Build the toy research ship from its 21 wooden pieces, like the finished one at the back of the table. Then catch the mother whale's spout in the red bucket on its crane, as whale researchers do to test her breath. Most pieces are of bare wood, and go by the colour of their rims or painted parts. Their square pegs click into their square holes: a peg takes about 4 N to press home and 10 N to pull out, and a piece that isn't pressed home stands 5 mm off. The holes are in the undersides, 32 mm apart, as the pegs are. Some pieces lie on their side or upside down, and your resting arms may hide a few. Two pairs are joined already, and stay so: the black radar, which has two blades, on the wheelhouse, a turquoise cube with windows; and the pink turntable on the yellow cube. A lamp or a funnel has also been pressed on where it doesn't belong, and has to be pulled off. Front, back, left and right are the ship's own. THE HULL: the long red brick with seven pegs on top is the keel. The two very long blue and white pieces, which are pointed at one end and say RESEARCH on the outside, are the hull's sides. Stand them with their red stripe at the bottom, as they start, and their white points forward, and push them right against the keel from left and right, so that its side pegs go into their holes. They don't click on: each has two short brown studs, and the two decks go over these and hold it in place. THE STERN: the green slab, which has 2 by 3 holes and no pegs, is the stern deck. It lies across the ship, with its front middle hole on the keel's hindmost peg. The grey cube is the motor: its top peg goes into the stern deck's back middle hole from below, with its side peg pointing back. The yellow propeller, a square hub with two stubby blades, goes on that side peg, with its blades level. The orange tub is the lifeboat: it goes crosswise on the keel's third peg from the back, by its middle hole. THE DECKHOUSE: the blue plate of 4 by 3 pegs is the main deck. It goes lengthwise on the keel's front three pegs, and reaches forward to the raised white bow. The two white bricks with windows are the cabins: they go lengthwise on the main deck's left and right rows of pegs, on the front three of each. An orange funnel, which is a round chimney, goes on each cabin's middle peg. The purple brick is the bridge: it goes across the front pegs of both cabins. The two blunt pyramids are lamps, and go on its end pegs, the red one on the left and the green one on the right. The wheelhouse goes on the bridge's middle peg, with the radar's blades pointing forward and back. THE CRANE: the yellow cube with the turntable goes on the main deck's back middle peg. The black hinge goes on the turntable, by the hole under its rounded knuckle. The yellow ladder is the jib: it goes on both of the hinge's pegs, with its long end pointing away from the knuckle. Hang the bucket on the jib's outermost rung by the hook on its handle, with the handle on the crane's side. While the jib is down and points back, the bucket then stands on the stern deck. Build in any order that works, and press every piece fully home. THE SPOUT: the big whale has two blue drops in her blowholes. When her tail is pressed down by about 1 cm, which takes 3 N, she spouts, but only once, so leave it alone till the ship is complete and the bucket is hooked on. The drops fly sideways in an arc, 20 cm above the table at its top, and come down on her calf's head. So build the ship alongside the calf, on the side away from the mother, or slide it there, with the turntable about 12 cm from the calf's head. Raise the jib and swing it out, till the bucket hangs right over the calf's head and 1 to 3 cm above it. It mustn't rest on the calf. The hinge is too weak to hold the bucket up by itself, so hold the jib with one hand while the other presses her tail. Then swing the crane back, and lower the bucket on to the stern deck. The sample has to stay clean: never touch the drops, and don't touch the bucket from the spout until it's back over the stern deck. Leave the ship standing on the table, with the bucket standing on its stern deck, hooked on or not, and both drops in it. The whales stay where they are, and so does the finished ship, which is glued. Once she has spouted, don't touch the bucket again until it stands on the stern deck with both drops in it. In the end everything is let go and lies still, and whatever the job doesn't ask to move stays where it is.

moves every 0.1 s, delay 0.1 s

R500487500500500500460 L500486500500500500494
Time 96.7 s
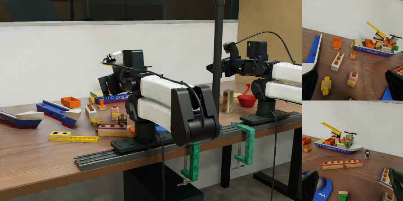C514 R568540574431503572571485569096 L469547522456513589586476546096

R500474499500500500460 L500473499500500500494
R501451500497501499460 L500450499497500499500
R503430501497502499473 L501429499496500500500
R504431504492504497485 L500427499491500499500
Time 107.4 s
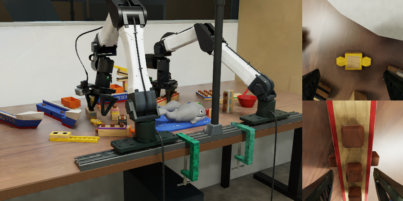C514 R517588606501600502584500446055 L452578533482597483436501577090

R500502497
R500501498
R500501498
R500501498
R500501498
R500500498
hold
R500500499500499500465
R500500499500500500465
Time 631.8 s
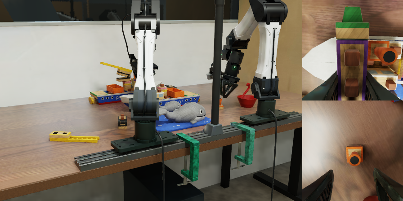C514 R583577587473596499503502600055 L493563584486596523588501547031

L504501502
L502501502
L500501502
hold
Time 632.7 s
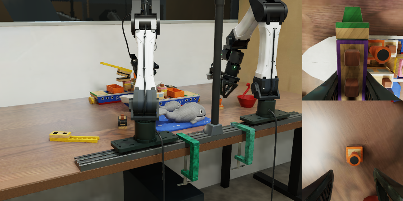C514 R583577587473596499503502600055 L494562584488596523588500547031

L499503500
L500503500
L499503500
L500503500
L500503500
L499503499
L499502499
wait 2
L500502499
L500504498
L500505498
L501507497
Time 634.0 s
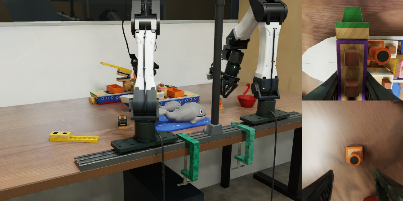C514 R583577587473596499503502600055 L494562585488596524588499547031

L501507496
L501507495
L501508494
L500507494
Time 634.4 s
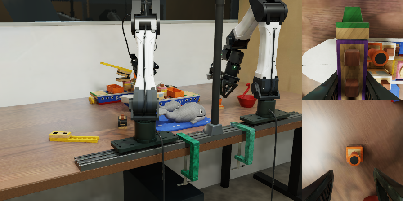C514 R583577587473596499503502600055 L494562586488596525588499547031

L500507494
L501507494
L501506495
L501503497
hold
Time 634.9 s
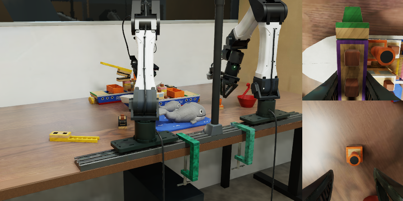C514 R583577587473596499503502600055 L494564584488597523588500547031

hold
hold
L501499500
L501498499501501500490
L500497500
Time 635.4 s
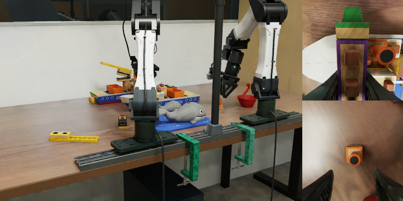C514 R583577587473596499503502600055 L494565584488597523588500547031

L501497499502500500490
L501495500
L501493499
L500493499
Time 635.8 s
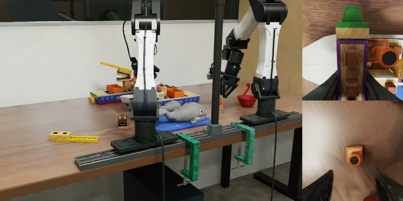C514 R583577587473596499503502600055 L494566584488596523588500547031

L500492499
L501493499
L501493499
L500493500
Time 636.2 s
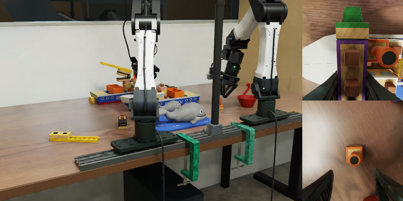C514 R583577587473596499503502600055 L494566584488596524588500547031

L500494500
L500494500
L500495500
L500496501
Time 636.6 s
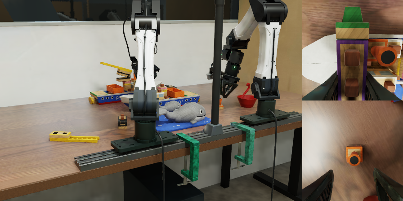C514 R583577587473596499503502600055 L494565584488596524588500547031

L500498500
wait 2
R499503500 L500501500
R498506500
R498506500
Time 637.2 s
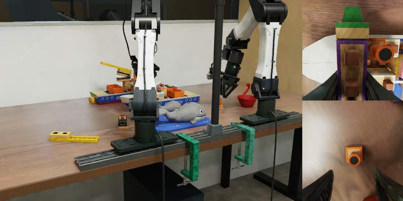C514 R583577587473596499503502600055 L494564584488596525588499547031

R498509497 L500502500
R498512496499500500500 L500503500
R498512494 L500503500
R499516490496500499500 L500504501499501500490
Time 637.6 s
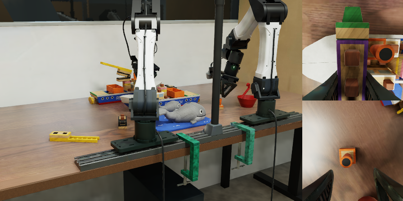C514 R583577590472596504503497600055 L494564584488596525588499547031

R499518488495500499500 L500504501498501500490
R499518488494500499500 L500504501
R499520486494500499500 L500505502497501500490
R498521486494500499500 L500506503496500500490
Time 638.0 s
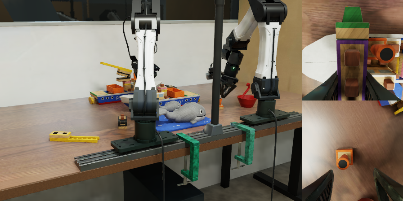C514 R583578591472596505503495600055 L495564583488596524588500547031

R498519486494500499500 L500506505
R497520485493500499500 L500508506
R496520485494500499500 L500510504
R497521485493500499500 L500511504
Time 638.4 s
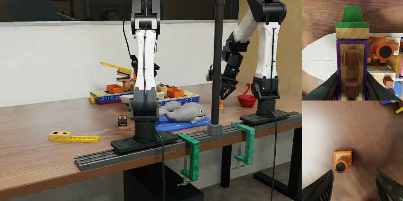C514 R582580591472596506504495600055 L495563583488597523588500547031

R497521484493500498500 L500511504
R497522485494500499500 L500512504
R497521485494500499500 L500512504
R497521484493500499500 L500511504
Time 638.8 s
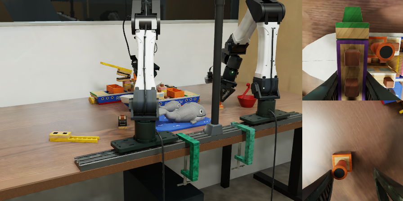C514 R582582592472596506504495600055 L495564583488597522588500547031

R497521484493499498500 L500511504
R497520484493499499500 L500511504
R497521484494500499500 L500511504
R497521484494500499500 L500509504
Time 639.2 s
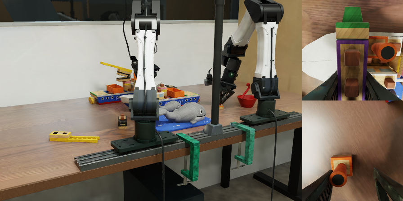C514 R581585592472596506504495600055 L495564584488597522588500547031

R500500500500500500500 L500500500500500500490
R500500500 L500500500
L500496500
R499501498 L500496500
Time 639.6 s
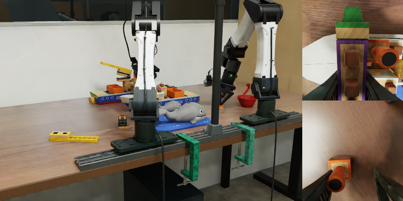C514 R581586592472596506504495600055 L494566584488597521588501547031

R499501498 L500496500
R499501498 L500495500
R499500498 L500495500502500500490
R499500498 L500496500
R499500498 L500498499
L501502498
L501505496500500499490
L501508494498500499490
L501511492497500499490
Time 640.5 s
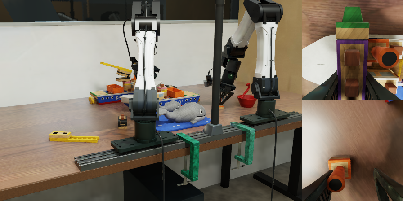C514 R581586592472596506504495600056 L494566584487597522588501547031

L501514490496500500490
L500517489495500500490
L500520487493500500490
L501523485492500499490
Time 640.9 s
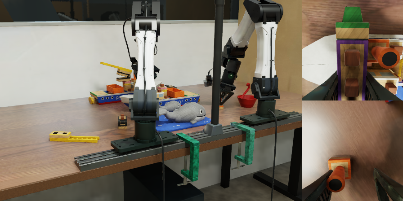C514 R581586592472596506504495600056 L494566584487597522588501547031

L501526484491500499490
L501529482490500499490
L501532480489500499490
L501536478488500499490
L501538476486500499490
L501539474485500499490
L501540474485500499490
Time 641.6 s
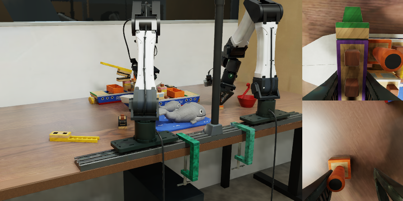C514 R581586592472596506504495600056 L494567584488597522588501547031

L501543473484500499490
L501546470483500499490
L502549468482500499490
L502552466480500499490
L502555464479500499490
L502558462478500499490
L502561460477500499490
L502560460477500499490
L502562459476500499490
L502561460477500499490
L502561460477500499490
L502561459477500499490
L502561459477500499490
L502561459476500499490
L502561459477500499490
L502561460477500499490
L502561459477500499490
L502561459477500499490
L502561459476500499490
L502561459476500499490
L502561460477500499490
L502561460477500499490
L500500500500500500490
hold
L500504496
L500505494
R500504494498500500500 L500505495
R500506490496500499500 L500505495
R500507487495500499500 L500505494
R499506488495500499500 L500504495
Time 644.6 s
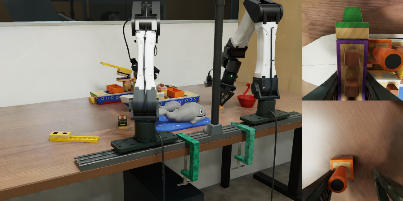C514 R581586591472596505504496600056 L494567584488597522588501547031

R499507488495500499500 L500504496
R498510489496500499500 L500504497
R498512492496501500500 L500504497
R497513494497501500500 L500504497
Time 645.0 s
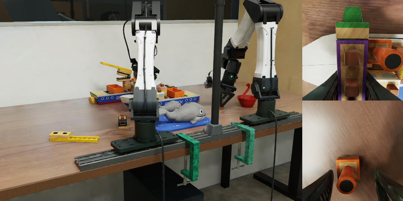C514 R581587588473596502503499600056 L494567584488597522588501547031

R496512498 L500504497
R497511497 L500504497
R497509497497501500500 L500504497
R497508497 L500503497
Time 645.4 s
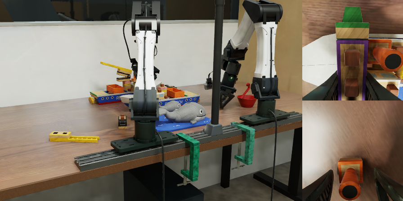C514 R581588588473596502503499600056 L494567584488597522588501547031

R498508498 L500503497
R498508498 L500503497
R498506497 L500503497
R498503498 L500503497
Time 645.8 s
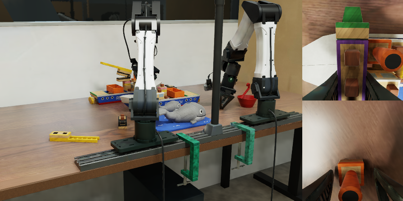C514 R580590588473596501504500600056 L494567584488597522588501547031

L500503497
L500503497
L500503497
L500501497
L500499497
R500501500500499500465 L500499498499500500523
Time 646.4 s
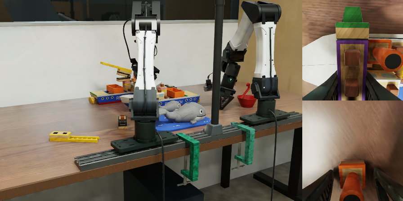C514 R580590587473596500504501600056 L494567584488597522588501547031

R500501500500499500465 L500499498499500500523
R500500498499499500483 L500498502501500500515
R500500497499500500489 L500494507503500500500
R500500498499500500489 L500493507504500500500
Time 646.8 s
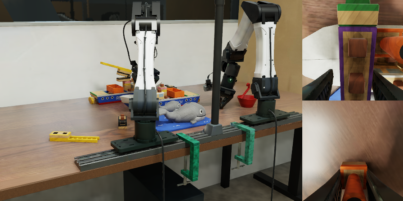C514 R580590588473596501504500600032 L495569581488598516588503547053

R500500498499499500489 L499493507504500500500
R500500498 L500493506503500500500
R500501498 L500494505
R500493498 L500490504
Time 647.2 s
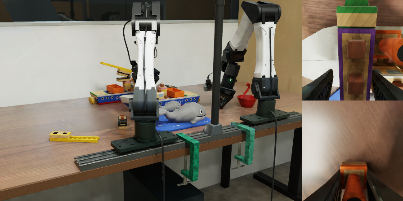C514 R580590588473596501504500600032 L495569582488598517588502547053

R500486498 L500486504
R500473500 L501483503
R498461506 L501483502
R495449515506499501490 L502482501
R493442519509499502490 L502479501
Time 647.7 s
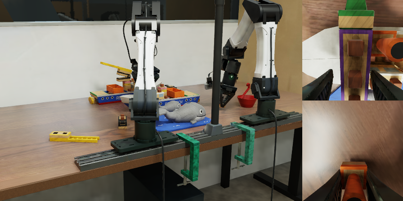C514 R581586584474596494504508600031 L495567581488598517588503547053

R494446517508499502490 L503477502503500500500
R485452519508497502490 L504473501504500500500
R475457522507494502490 L504470499504500500500
R469460523506493502490 L504467498504500500500
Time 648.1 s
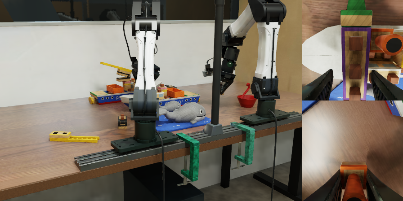C514 R578572587474596496501505600031 L495564581488598515589503546053

R465469522504493501490 L504460493506499500534
R463477519503492501490 L505455487507499500534
R461480517503492501490 L505452482506498500515
R461481514503493501490 L504461470505497500500
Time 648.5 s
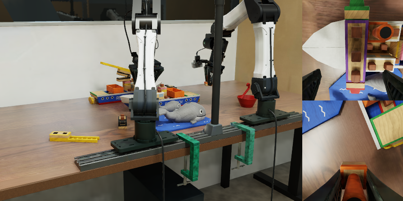C514 R566564593473596495491503600031 L496557578489598516589503546087

R459482512503493501490 L502474462503497501500
R459483511502493501490 L501483455502496501500
R473486509502496500490 L500487469502497501500
R473487507502496501490 L499491469502496501500
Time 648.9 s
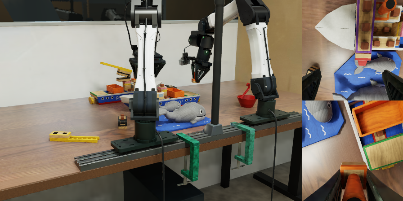C514 R552562595474596493481502598031 L497550566489598516588502548087

R469487505502495501490 L498497464502495502500
R459486504503493501490 L498500455501494502500
R470488503502495501490 L498495469502495502500
R471489501502495501490 L497498471502492503500
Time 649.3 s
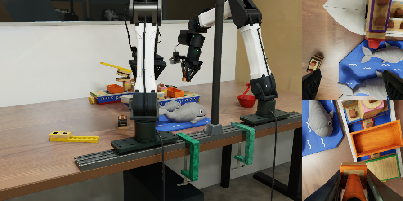C514 R541560595474596491474502597031 L497551555488598515586502551087

R468488500502495501490 L497505467501488503500
R459488498503493501490 L496510459500485503500
R457490493502493501490 L495507465501482504500
R459491492502493501490 L494506470502481505500
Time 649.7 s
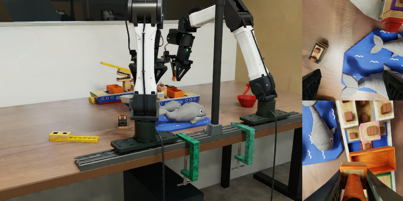C514 R530560594475596488466502594031 L498554544486598512581504558087

R461492491502494501490 L494507474502480505500
R461492489502493501490 L493508473502479506500
R462493487502493501490 L492507473503478506500
R468493489503495501490 L492505477503480506500
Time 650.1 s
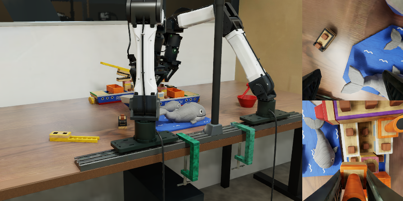C514 R516560589476596486457503590031 L497558535481598508569508571087

R476499491503497501490 L490507474504478507500
R482505493502498501490 L490509470503476508500
R488512496 L488511467504473509500
R491517498 L486511468505472510500
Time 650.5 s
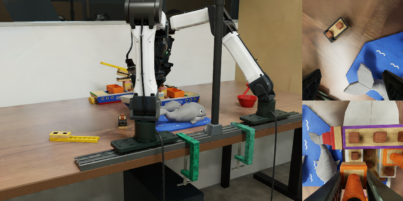C514 R507562584476596485452502588031 L496562526474596503551511586087

R498514499 L484511475507472511500
R502507499 L482510483508472512500
R501500502 L480509495508472513500
R501499503 L479510505509473513500
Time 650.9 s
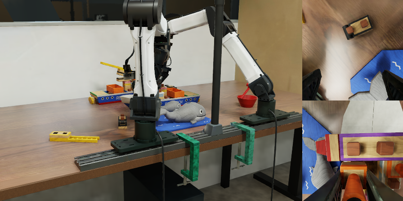C514 R506566582476596485452502588031 L493566520466594499529511595087

R501499503 L477514511507475513500
R501499503 L476514512506478512500
R501499503 L476510512506480511500
R501499502 L479508509505486509500
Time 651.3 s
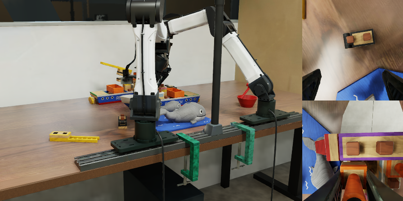C514 R506566583476596485453502588031 L489572523458591496506507600087

L482505507505490507500
L484504505504493506500
L485505501502495505500
L486506498500496505500
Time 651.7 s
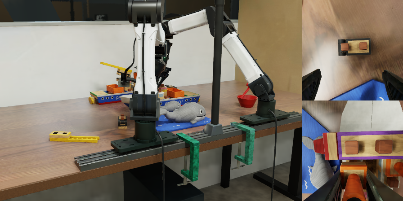C514 R507566583477596486453502588031 L486575527455589497497502600087

L486507496499496505500
L486508494498497505500
L486507494498497504500
L488505493498497504500
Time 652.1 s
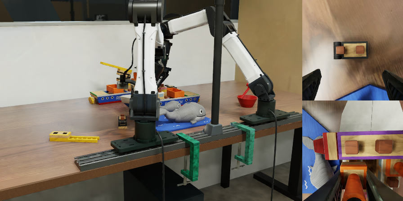C514 R507566583477596486453502588031 L485576528454589497495501600087

L490503493498498504500
L491502493498499504500
L491502493498499504500
L491501493498499503500
L492501493498499503500
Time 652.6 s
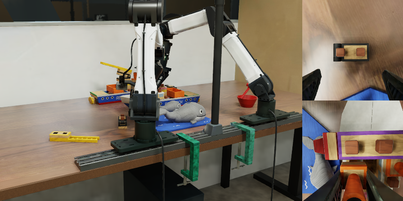C514 R507566583477596486453502588031 L484577528453588496494501600087

L493500495499499503500
L496500497
L497500499
hold
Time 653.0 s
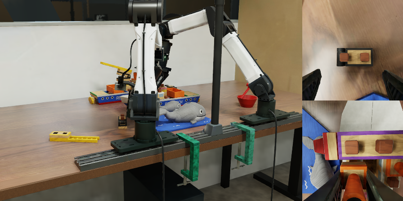C514 R507566583477596486453502588031 L482577526451587495493502600087

hold
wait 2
R499500499
R497500498
R497500497
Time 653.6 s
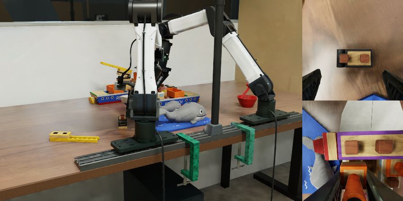C514 R507566583477596486453502588031 L482577526451587495493502600087

R496500497
R496501496
R495501496
R496501496
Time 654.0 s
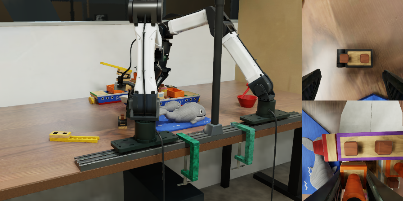C514 R506566583476596486453501588031 L482577526451587495493502600087

R497501497
R497501497
R497501498
R497501497
R498501498
R498501499
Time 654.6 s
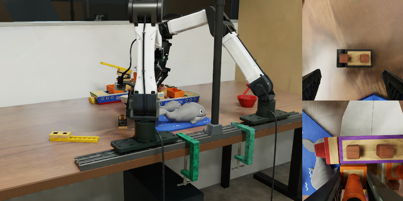C514 R506566582477596486453501588031 L482577526451587495493502600087

hold
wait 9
R500502501 L499502500
R500502501 L498505501
R500502500 L497506500
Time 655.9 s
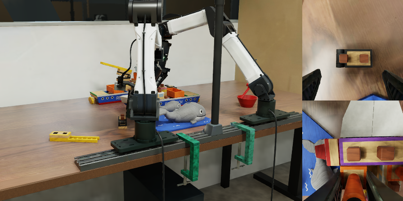C514 R505566582477596486453501588031 L481578527451587495493501600087

R500502500 L497507500
R500503500 L497508499499500500500
R500503499 L497507499
R500503499 L496507499
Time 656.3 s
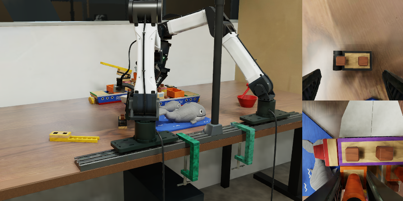C514 R505567582476596487453501588031 L480580527451587496492500600087

R500503499 L496507500
R500504498 L497507500
R501504498 L497507499
R501504498 L496507499
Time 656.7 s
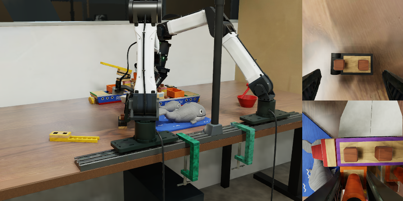C514 R505567583476596487453500588031 L480582527451587496492500600087

R501504497 L496506498
R501505497499500501490 L496507498
R501506497 L496507498
R503506495499501500490 L497506498
